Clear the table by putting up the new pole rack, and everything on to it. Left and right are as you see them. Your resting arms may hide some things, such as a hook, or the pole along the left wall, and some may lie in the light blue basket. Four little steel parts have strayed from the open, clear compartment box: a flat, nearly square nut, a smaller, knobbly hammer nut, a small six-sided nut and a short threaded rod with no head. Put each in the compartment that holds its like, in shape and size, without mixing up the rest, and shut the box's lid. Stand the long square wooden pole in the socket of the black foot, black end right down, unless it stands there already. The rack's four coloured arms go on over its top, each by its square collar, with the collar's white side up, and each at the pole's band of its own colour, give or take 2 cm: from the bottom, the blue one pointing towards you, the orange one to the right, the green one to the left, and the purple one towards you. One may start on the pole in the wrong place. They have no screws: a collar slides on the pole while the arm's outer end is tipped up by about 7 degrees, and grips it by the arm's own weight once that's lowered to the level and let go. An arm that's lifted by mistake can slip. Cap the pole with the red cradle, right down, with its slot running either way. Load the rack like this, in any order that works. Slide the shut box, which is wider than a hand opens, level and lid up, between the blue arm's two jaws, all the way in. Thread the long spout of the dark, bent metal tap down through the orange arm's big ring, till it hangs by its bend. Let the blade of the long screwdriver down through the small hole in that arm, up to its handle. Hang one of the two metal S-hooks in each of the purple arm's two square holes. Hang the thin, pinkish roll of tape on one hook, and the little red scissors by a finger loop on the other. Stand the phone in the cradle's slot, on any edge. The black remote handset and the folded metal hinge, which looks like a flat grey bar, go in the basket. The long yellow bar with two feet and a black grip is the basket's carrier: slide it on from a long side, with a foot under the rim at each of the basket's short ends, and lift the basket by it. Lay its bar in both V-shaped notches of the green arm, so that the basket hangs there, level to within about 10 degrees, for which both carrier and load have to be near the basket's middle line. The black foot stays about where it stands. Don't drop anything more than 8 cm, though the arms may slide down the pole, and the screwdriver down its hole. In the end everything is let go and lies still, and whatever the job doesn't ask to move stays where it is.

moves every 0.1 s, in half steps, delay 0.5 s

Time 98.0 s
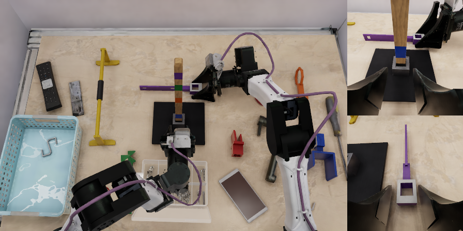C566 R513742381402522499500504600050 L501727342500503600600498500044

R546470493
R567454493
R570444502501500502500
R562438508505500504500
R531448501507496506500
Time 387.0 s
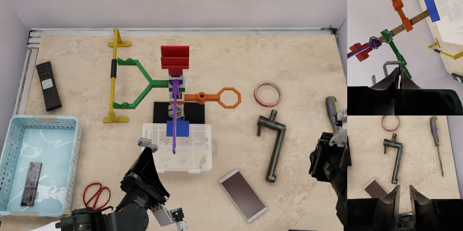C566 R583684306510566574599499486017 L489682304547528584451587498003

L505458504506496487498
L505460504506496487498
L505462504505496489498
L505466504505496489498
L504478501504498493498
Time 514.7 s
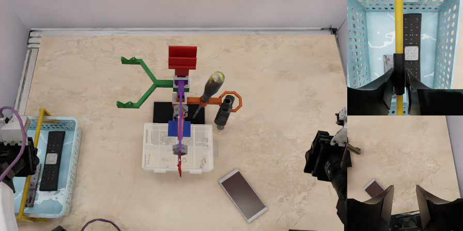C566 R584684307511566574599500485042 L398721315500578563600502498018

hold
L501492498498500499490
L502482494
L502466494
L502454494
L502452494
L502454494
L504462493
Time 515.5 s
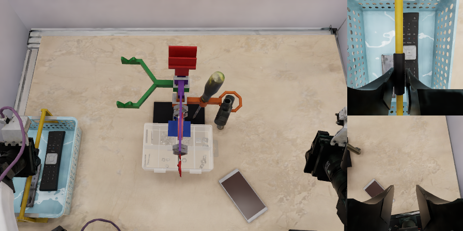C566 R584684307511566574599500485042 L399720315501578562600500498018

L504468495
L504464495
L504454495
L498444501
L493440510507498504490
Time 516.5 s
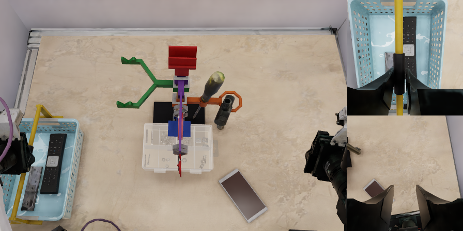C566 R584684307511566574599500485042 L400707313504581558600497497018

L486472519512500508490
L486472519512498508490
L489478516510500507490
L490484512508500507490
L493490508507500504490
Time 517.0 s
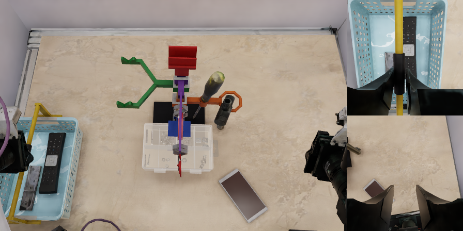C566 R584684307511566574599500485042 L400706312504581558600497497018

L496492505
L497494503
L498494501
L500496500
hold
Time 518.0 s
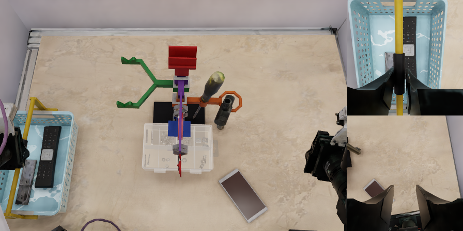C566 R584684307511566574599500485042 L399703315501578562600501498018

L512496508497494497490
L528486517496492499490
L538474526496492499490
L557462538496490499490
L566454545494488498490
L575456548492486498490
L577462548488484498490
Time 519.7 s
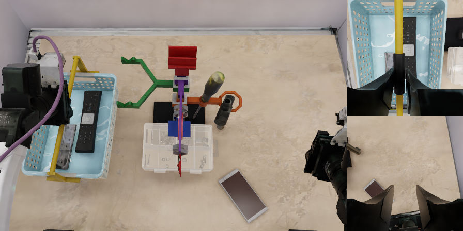C566 R584684307511566574599500485042 L435680338506578562600497494018

L562490523488486511490
L557502511490486512490
L549518496490486514490
L543526488490486514490
L531524488492488514490
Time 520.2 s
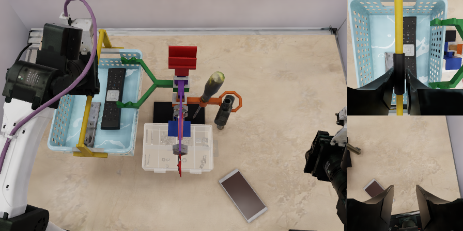C566 R584684307511566574599500485042 L453669350507579561600496494018

L521520494494490513490
L501516498496488513490
L487516500497488516490
L479516500497488516490
L480516498497488516490
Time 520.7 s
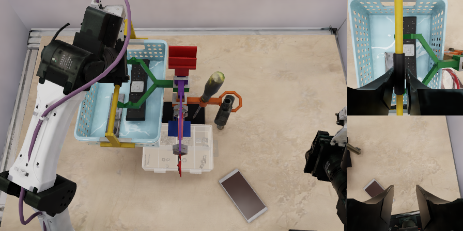C566 R584684307511566574599500485042 L469667352509580560600494493018

L482516499498490514490
L484516499498490514490
L484516499498492514490
L485516500497492511490
L487516500495494509490
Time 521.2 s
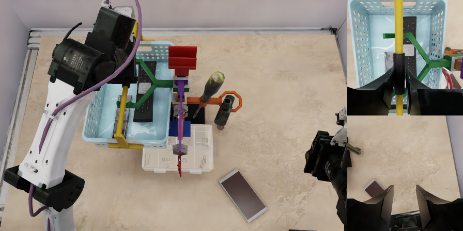C566 R584684307511566574599500485042 L471667352508580560600494494018

L491514502496496507490
L496510501
hold
L499494498
L501494498
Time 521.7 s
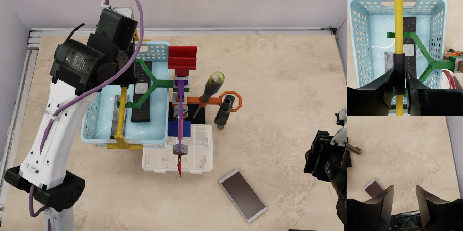C566 R584684307511566574599500485042 L470668352502580560600499498018

L501494498
L501494498
L501494498
L501494498
L501494498
L501494498
L501494498
L502496501
L503498503503502497490
L503502503
L503506503
L501504502506502495490
L502494501510502495490
L502490501511502493490
L502494501508502494490
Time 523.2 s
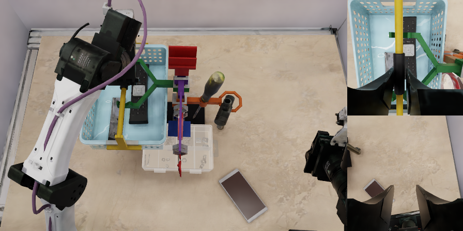C566 R584684307511566574599500485042 L469671353500582558600501499018

L501498502506502495490
L501500502506502495490
L501504502
L502508501
L500510500
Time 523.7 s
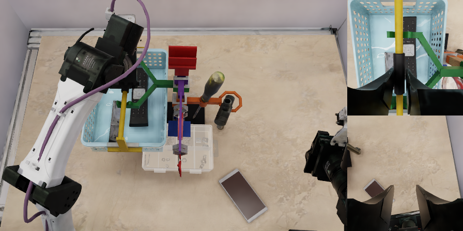C566 R584684307511566574599500485042 L469675353499582558600502499018

L498514499498502499490
L500514500
L500514500
L500514500
L500514500
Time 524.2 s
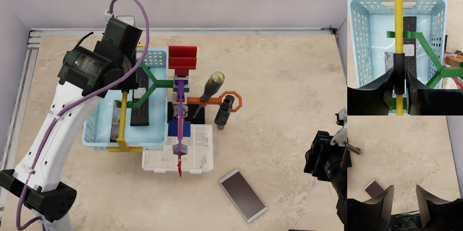C566 R584684307511566574599500485042 L469675353500580560600501499018

L500514500
L500514500
L500512500
L501512498
L502512499
L503512497
L505512497
L503512497
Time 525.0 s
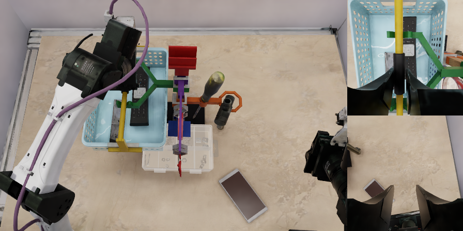C566 R584684307511566574599500485042 L469675353500580560600501498018

L503510497
L502510499
L502510499496500499533
L502510499496500501533
L502510499498500501531
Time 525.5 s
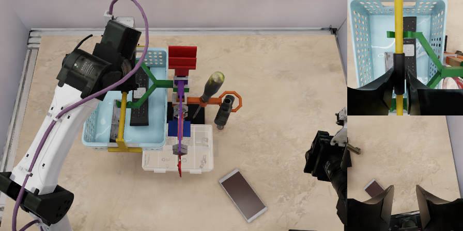C566 R584684307511567574599500485042 L469675353501580561600501498018

L499506498
L496506499
L494504500
L494500500
L493496489497498503500
L492490479495498503500
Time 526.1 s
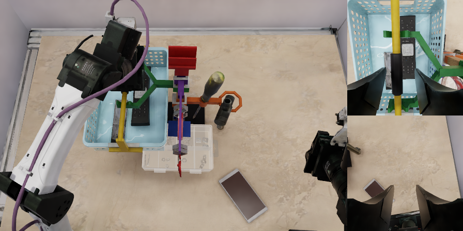C566 R584684307511567574599500485042 L470676352502580560600499497050

L488472463494498505500
L484452447494498505500
L488434442
L491434439
L495450453496498505500
L496468465496498505500
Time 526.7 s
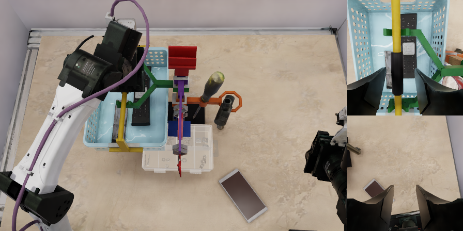C566 R584684307511567574599500485042 L469676351501582558600500498050

L492492477496498507500
L489504482493498508500
L489506486496498507500
L491504489496500507500
L494502492
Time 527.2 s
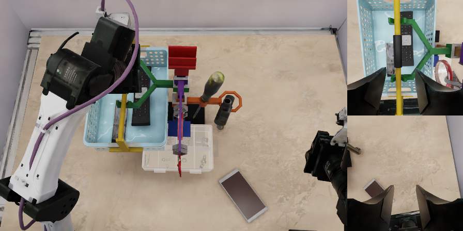C566 R584684307511567574599500485042 L470662344504579562600497497050

L494500492
L495500494
hold
hold
hold
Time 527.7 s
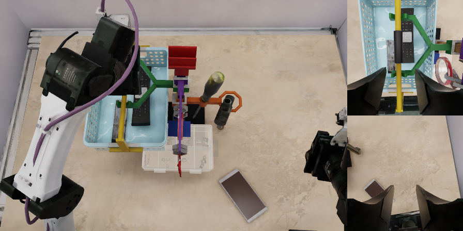C566 R584684307511567574599500485042 L469663342502580559600499498050

hold
hold
hold
R491508502498494499540
R484516506496490501540
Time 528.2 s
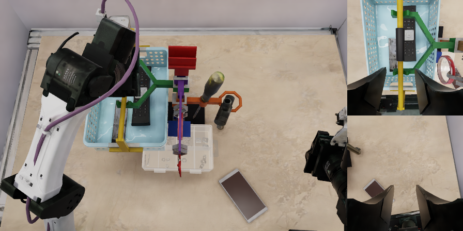C566 R584684307511567574599500485042 L469663342501581559600500498050

R464540510489480501537
R448560514483472501509
R424586511475460499506
R410600508473452498500
R396616492470444497500
R392624476468442495500
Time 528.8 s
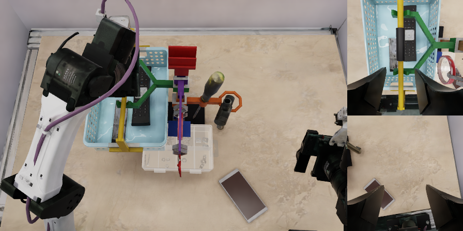C566 R582685307509568573599500488083 L469663342501581559600501498050

R402622458469442493500
R412616446469444491500
R435594445478452491500
R449578447481458492500
R468556459487470494500
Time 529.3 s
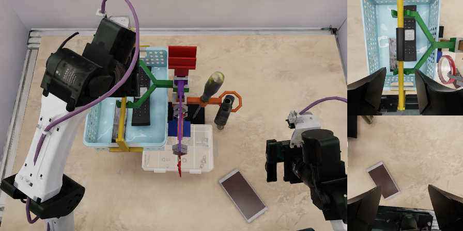C566 R565707305489583554598500520088 L469663342501581559600501498050

R480540469489478495500
R488522484495486496500
R494512492499492498500
R497508497
R501506498
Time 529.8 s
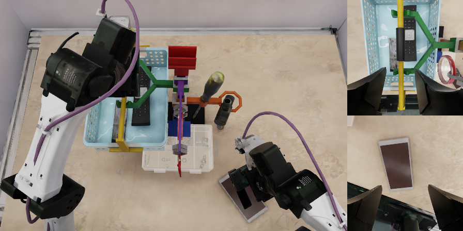C566 R552726293481593531587501550088 L469663342501581559600501498050

R501506498
R501506496
R501504496
hold
hold
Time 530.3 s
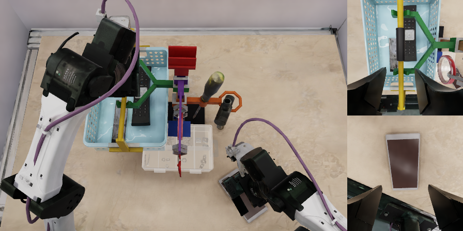C566 R550729291481594529584501554088 L469663342501581559600501498050

hold
hold
R495508509501500502500
R489516516505500504500
R484540525505500504500
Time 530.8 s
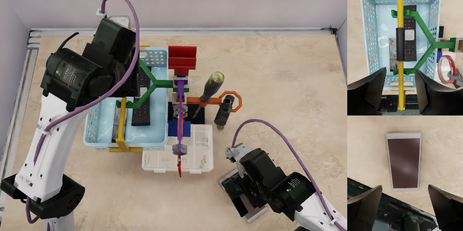C566 R550729291481594528584501555088 L469663342501581559600501498050

R481558530505500504500
R481566528
R484562526503500503500
R485546523503500503500
R490534518503502503500
R492518512
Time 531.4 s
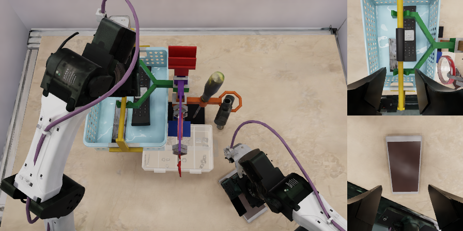C566 R549734292480594529583500556088 L469663342501581559600501498050

R495508511
R495500509
R496500507
hold
hold
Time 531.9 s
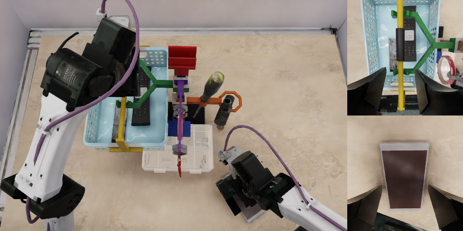C566 R549745293481594527583500556088 L469663342501581559600501498050

hold
R500500500498502499460
R500498500498500499460
R499498502500500500460
R500498500500500500460
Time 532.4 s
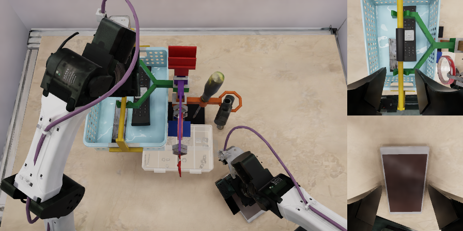C566 R548745294480594529583500556088 L469663342501581559600501498050

R500498500500500500460
R500498500500500500460
hold
hold
hold
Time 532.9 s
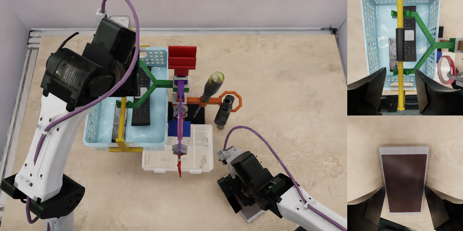C566 R548745294481594529583500556074 L469663342501581559600501498050

hold
R506486493497500497490 L512494502500510492539
R511476484493500496490 L522490502501520484539
R516442482493500494490 L534480500506538475528
R515412486495500494490 L537472494510554466500
R520368489507500496490 L532454483521572458500
R527342485513498498490 L533426474536584448500
R551332461518498495490 L537410475550594446500
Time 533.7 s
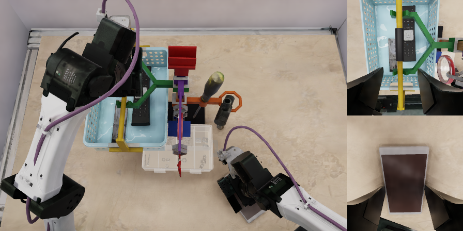C566 R549745293482595527583500556074 L470662342504581559600498495087

R573330445521498492490 L544406480558600446500
R585334440529498492490 L546412493565600451500
R588338445535498494490 L546424501568600454500
R546342507549500498490 L538428507571594459500
R505344568560502501490 L529424507574590462500
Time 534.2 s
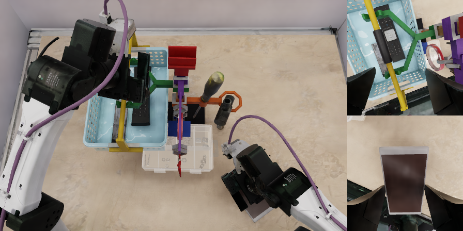C566 R549721293479592532583500556074 L473660339541573555590479461089

R466350615564504502490 L518426501570576467500
R440354643565508505490 L511440499562564473500
R427344652570512511490 L504472499541546481500
R424328650575514516490 L498492499526532489500
R425312645579516524490 L499502498512520493500
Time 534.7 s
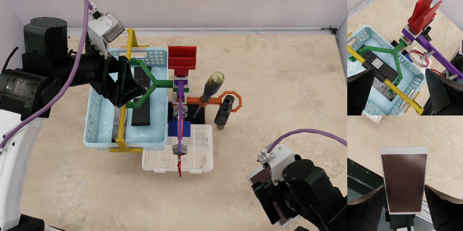C566 R558688288473579555582490556074 L477650342581540543553480418089

R430298636579520528490 L499508496506514495500
R432290628581524530490 L500510494501510496500
R432284622578528534490 L497512495499508498500
R435282614576532538490 L497514495496506499500
R439278605575536541490 L497516495494506498500
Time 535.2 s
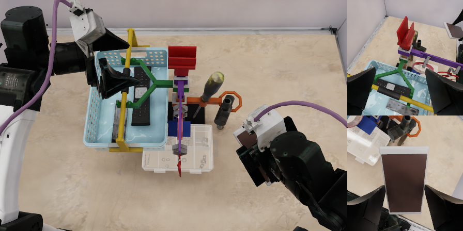C566 R545668311475562574583475550074 L477641344593520530530501405089

R446282590573538549490 L497516497494504498500
R450286575572540553490 L499514498494502498500
R455316560563538554490 L499506498
R460342549555534554490
R466382538542528548490 L501494498
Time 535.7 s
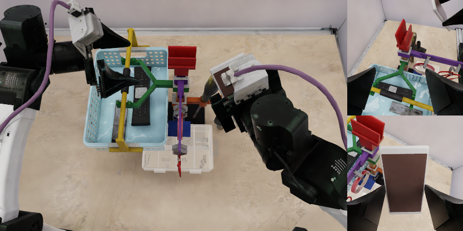C566 R529640333477528593590471531074 L478641343594518527527504404089

R469410533534524541490 L501494498
R475430522529518536490 L499494498
R478442516526516533490 L499496498
R483452509524512532490 L499496498
R486456506522512532490 L499496498
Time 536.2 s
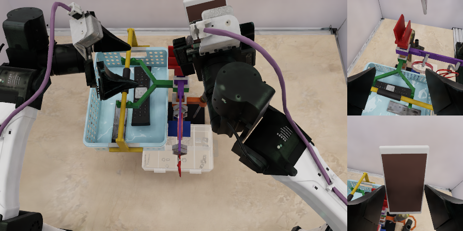C566 R514617347490496599598484509074 L477643343595519525526501403089

R490468499521508529490 L499496498
R494480492517506526490 L499496498
R500494487513504519490 L499496498
R502506486509502513490 L499498498
R511490483509502511490 L501498498
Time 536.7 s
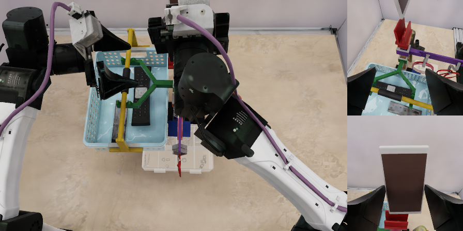C566 R506616354499488599600493500074 L477643343595518526526502403089

R519472479511502514490 L501496498
R521470479507502511490 L501496498
R520470481508502509490 L501498498
R520472481506502508490 L501498498
R520472481506502508490
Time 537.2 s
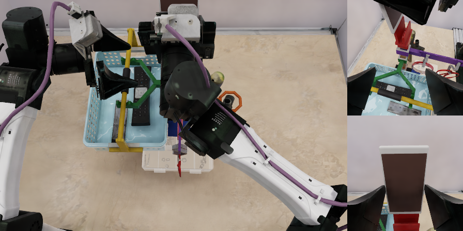C566 R502621355502485599600498498074 L477643343595518526526501403089

R518472482506502508490
R517472486506500508490
R514474489506500508490
R510480495505500506490
R503488497
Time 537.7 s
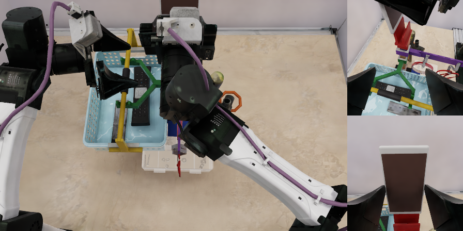C566 R502621354503484599600499497074 L477643343595518526526501403089

hold
R493504504
R493506504
R494504505
R494504505
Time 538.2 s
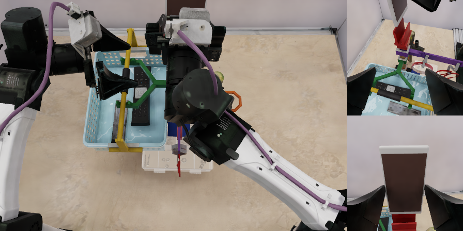C566 R505617352504481598600503496074 L477642343595518526526502403089

R494504505
R493504502
R495504503
R495504503
R495504503
R493506504496498499490
R490510505494498498490
R490514505492496498490
R489520507490496497490
R488524507490496499490
R487522509492496500490
R489520509491496502490
R489520509491496502490
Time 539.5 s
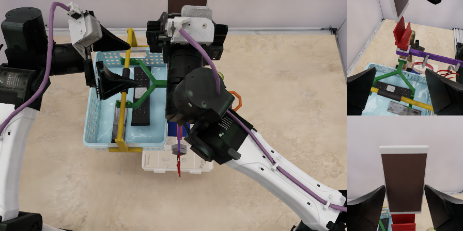C566 R505616352504482598600503496074 L477643343595518526526501404089

R489518507491496502490
R489516507491496502490
R491518508493496502490
R491520508493496502490
R492526506
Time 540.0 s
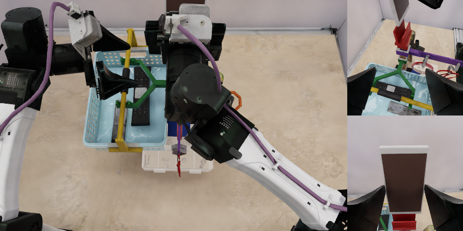C566 R504618352503486599600502498074 L477643343595518526526501404089

R492528506498498501490
R493528508
R495532511
R500524506
R504516501502500507490
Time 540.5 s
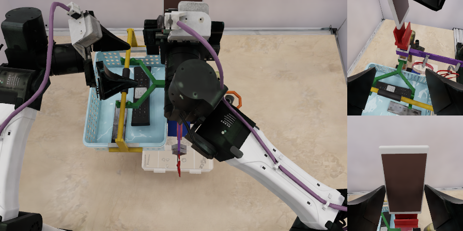C566 R503619352501489599600503499074 L477643343595518526526501404089

R507514498502500507490
R512508495503502509490
R515502492505502510490
R518500489505502512490
R520504487503502509490
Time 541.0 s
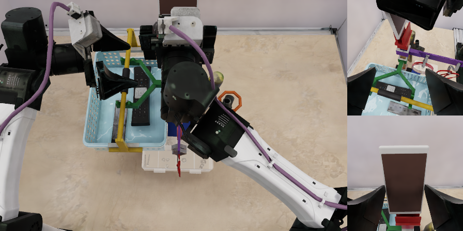C566 R501625353500491600600499500074 L477643343595518526526501404089

R518510489502502507490
R517516491500502506490
R515522492
R512522493
R512520493
